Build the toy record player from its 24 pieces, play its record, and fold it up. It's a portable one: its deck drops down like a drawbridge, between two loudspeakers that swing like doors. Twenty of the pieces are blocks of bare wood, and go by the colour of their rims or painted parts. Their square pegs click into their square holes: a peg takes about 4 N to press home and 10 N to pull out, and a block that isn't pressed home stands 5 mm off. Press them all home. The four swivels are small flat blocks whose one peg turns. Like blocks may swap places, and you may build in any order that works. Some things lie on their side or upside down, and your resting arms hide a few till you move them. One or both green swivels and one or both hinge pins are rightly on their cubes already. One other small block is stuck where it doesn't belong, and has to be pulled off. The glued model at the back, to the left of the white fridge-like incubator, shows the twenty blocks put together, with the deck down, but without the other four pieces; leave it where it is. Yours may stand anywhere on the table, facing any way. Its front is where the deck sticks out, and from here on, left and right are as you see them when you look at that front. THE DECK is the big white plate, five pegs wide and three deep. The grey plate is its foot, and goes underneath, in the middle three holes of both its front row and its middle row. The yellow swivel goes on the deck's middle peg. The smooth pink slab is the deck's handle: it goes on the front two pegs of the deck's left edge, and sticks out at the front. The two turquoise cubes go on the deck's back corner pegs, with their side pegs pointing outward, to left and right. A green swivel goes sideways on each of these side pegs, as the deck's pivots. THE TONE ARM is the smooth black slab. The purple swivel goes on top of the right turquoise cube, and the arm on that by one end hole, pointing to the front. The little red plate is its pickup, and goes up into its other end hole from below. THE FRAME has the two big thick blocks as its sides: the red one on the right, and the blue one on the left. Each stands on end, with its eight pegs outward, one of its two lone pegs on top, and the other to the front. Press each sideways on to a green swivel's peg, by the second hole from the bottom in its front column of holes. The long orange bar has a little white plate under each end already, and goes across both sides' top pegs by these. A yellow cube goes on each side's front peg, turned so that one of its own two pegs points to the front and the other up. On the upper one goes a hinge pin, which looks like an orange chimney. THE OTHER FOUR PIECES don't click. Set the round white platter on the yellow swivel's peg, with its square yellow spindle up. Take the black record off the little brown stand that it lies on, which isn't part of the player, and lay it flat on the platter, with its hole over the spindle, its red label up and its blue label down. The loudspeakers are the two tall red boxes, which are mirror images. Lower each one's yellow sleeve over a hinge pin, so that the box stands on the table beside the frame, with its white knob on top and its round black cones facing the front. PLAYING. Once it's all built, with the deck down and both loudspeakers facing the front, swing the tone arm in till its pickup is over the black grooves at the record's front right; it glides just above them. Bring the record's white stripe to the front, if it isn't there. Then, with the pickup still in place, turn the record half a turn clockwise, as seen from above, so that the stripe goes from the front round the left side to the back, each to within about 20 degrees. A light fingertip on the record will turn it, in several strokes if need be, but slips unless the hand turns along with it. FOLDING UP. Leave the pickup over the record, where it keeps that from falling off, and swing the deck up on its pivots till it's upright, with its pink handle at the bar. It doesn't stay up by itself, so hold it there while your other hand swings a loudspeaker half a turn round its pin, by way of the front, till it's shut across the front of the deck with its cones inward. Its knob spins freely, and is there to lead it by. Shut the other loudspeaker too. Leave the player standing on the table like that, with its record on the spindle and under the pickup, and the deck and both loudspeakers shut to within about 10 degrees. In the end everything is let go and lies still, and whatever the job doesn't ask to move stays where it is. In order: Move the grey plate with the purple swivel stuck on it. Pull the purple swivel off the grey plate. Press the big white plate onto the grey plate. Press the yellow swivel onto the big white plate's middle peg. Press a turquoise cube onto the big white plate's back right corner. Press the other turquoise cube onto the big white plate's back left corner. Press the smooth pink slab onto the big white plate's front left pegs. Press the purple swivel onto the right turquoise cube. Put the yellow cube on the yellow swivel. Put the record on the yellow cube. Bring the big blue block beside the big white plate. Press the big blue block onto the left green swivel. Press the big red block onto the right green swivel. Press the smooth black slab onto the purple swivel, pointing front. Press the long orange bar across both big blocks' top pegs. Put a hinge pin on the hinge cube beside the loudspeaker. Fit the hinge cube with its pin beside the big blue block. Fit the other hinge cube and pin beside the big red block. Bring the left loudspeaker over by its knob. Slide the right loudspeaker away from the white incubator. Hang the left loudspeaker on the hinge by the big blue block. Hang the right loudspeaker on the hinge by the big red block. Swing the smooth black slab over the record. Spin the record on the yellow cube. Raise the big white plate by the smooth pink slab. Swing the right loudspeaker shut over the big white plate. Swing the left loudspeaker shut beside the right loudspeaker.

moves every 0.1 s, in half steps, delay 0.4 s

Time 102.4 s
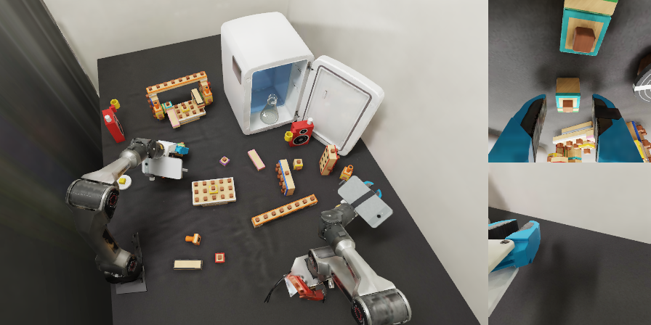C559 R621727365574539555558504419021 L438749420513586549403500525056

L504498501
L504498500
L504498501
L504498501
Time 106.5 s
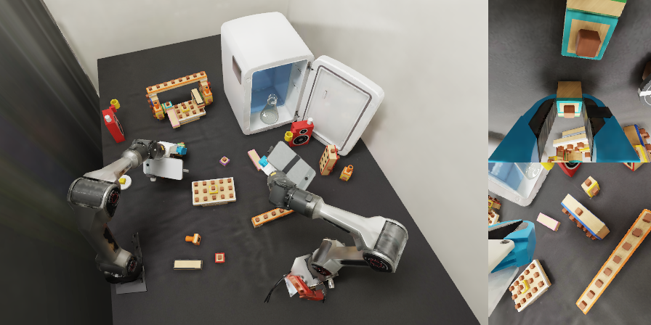C559 R514720385493570571576550458000 L439746419513587547404500526029

R343532435519438490500 L647468414493580502490
R356536433521438489500 L647470410494582500490
R385546438519446488500 L643470404497582497490
R409556440518452487500 L640470399500584494490
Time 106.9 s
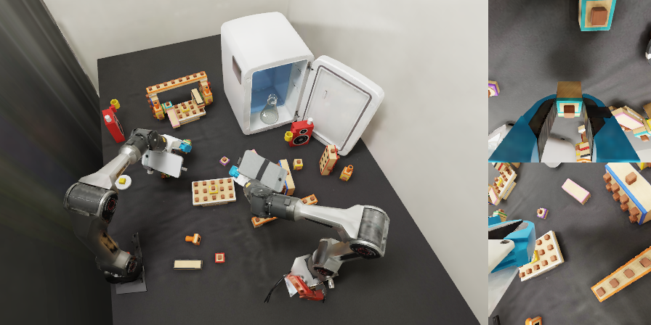C559 R491723378477568570586547482000 L452737413521589540414497552029

R441558457510468491500 L630480399501580492490
R467558473505482493500 L618484401500574489490
R485544484501490496500 L597500417500562489490
R492530488 L582514428502552490490
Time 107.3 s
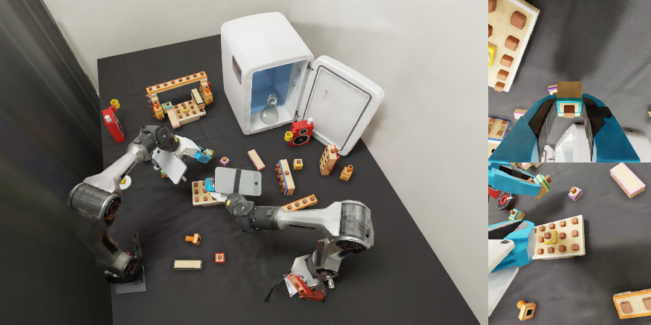C559 R470729368459561567589541517000 L477733397538589523451498587029

R494520487 L556530453501532492490
R496518488 L535542470498518495490
R498518489 L518534485497506497490
R498520489 L512520492
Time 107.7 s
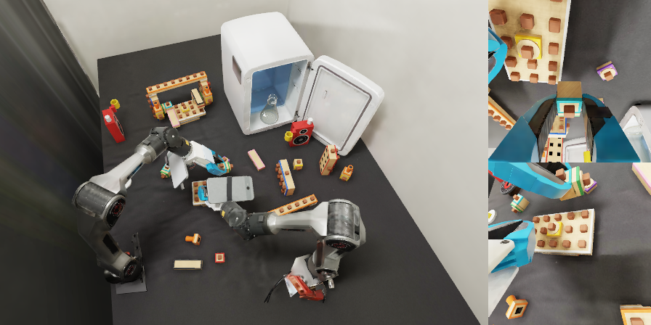C559 R468733367457560567589539522000 L489732386547587511479499598029

R497516490 L512506492
R498510493 L512500492
R500504496 L511500489
L511500489
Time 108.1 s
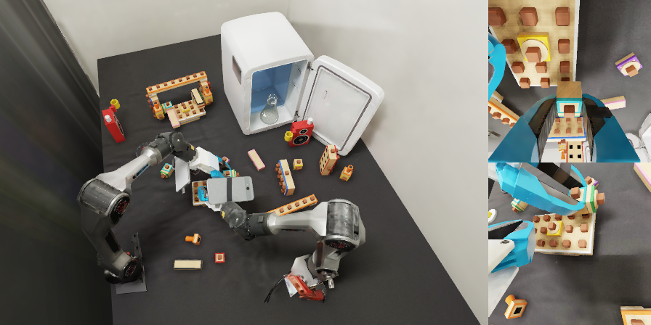C559 R467734367456561566589539523000 L492738383549587508487498599029

L510500491
L507500494
L501502496
hold
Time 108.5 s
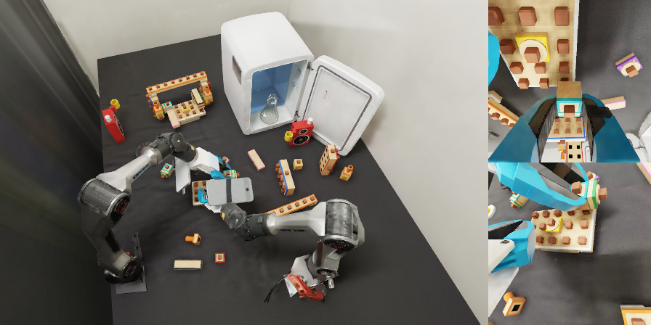C559 R467736366456561565589539524000 L493738383550587508487499599029

hold
hold
R499514502
R499528502
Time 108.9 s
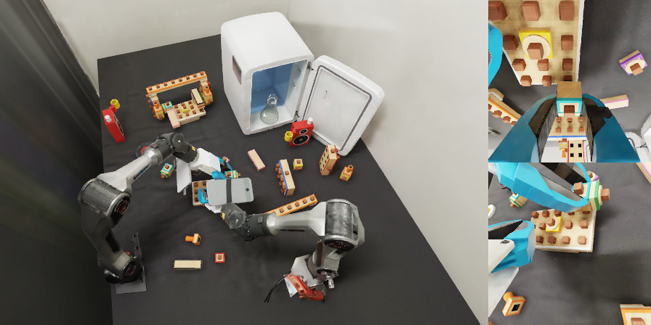C559 R467736366456561565589539524000 L494738382550586507487499599029

R499532502
R499530502499502502500
R501528498497502501500
R502530494496502499500
R502522494
R504520495
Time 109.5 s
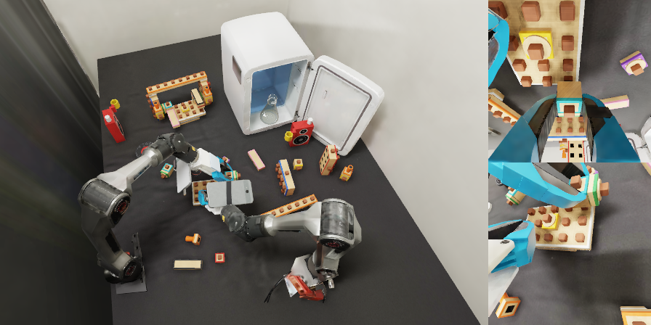C559 R467740366456561565589539524000 L494738382550586507487499599029

R506520496
R506520496
R507520494
R507520494
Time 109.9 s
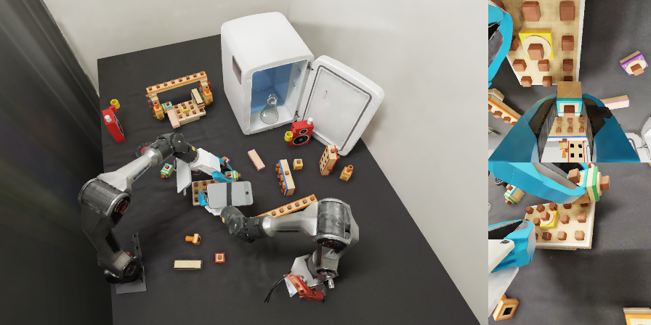C559 R467741366455561566589540523000 L494738382550586507487499599029

R506520496
R504520495
R504518495
R504516495
R504518495
R504518495
R504518495
R504518495
R504518495
R504518495
R504518495
R504518495 L496502499500498500490
R504518495 L493504497498496499490
R504518495 L493506497
R504518495 L497504501
R504518495 L500502504
R504518495 L499504504
R504518495 L498506506
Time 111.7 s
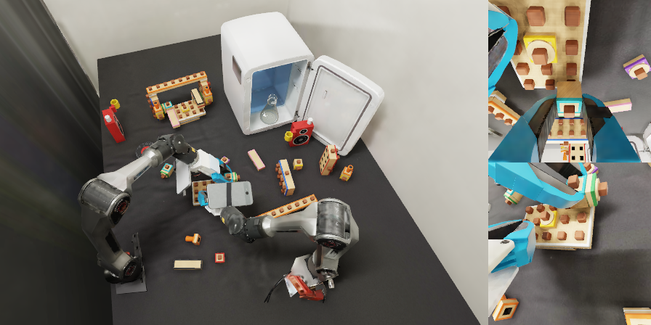C559 R467741366456561566589540523000 L493739381550587506486501599029

R504518495 L498508506
R504518495 L498510506
R504518495 L497512507
R504518495 L498512506
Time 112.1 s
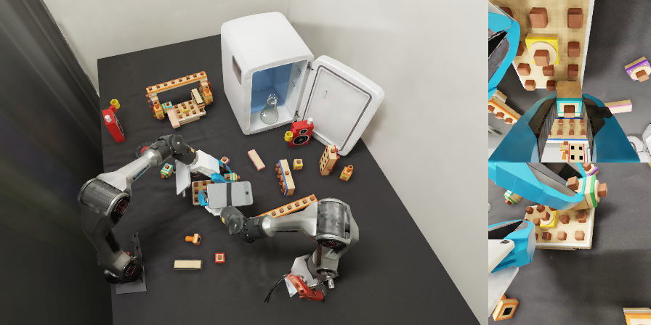C559 R467741366456561566589540523000 L493739381551586506486502599029

R504518495 L496512505
R504518495 L496512505
R504516495 L496510505
R504518495 L495512502
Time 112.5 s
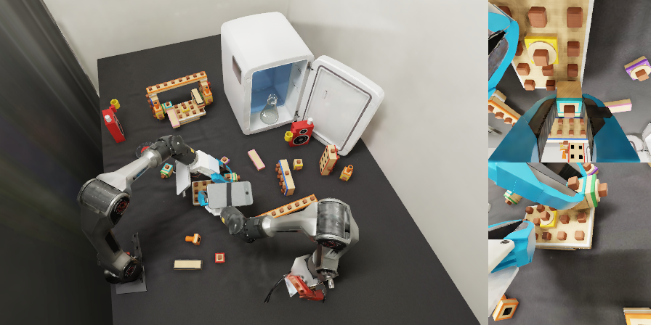C559 R467741366456561566589540523000 L493739381551586506486501599029

R504518495 L495512502
R504518495 L495510502
R504518495 L496510499
R504518495 L495510496
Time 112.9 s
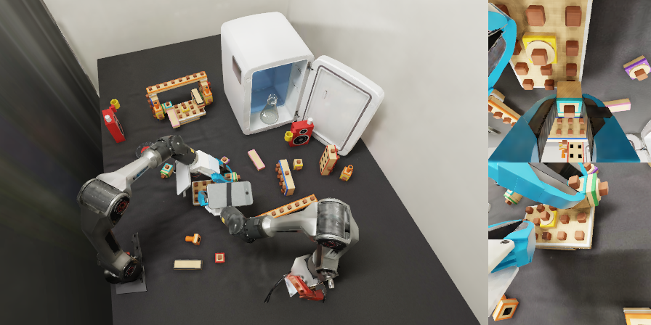C559 R467741366456561566589540523000 L493739381551585507485501599029

R504518495 L495508496
R504518495 L494508498
R504518495 L497504497
R506518496 L499498497
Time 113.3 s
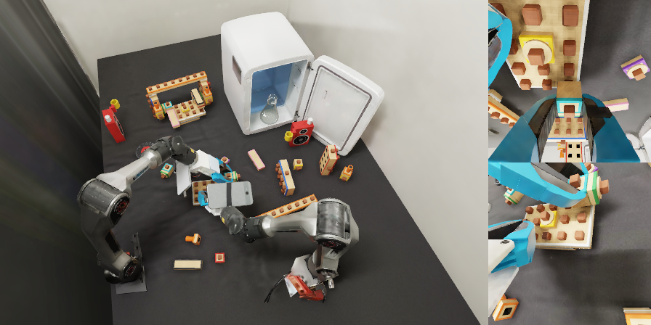C559 R467741366456561566589540523000 L493740382551585508485500599029

R506516496 L499496497
R506516496 L499496497
R506516496 L499496497
R504516495 L501496498
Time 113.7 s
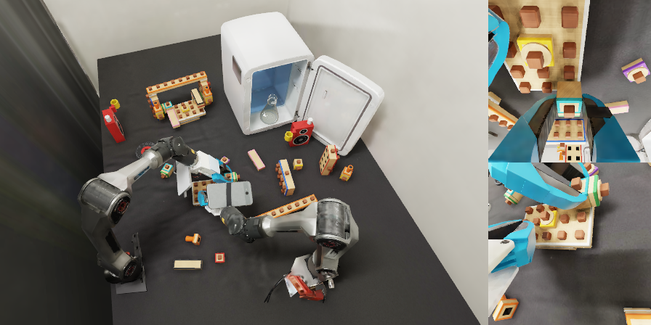C559 R467741366456561566589540523000 L493741382551586508485500599029

R506516496 L501496496
R504516495 L501498496
R506516496
R506516496 L500502500
R506516496 L504508501499498502490
R506516496 L500516496497500503490
R506516496 L493524489496502505490
R504516495 L490530486493502506490
R506516496 L487538482493502508490
R506516496 L485544477492504510490
R504516495 L480550473489504511490
R504516495 L480550473489504511490
R506516496 L481548476489504511490
R506516496 L481546476490504509490
